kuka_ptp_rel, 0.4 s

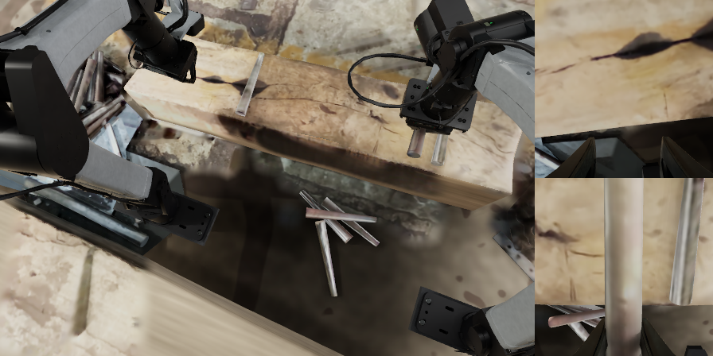R joints 35 110 89 -68 1 31, 301 -104 248, 3 -1 -100, 6 -100 1, 20. L joints 14 87 59 -59 3 16, 262 364 233, 7 -4 -100, -5 -100 3, 41. Camera -10 5 862, 20 18 -96, 36 -93 -10

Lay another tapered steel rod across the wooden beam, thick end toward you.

R: PTP_REL {A1 -1.22, A2 1.63, A3 -1.94, A4 3.83, A5 0.14, A6 -0.79}
R: GRIP(0.0)
L: PTP_REL {A1 -16.23, A2 3.65, A3 4.08, A4 -2.06, A5 -1.00, A6 -15.02}
L: GRIP(41.9)
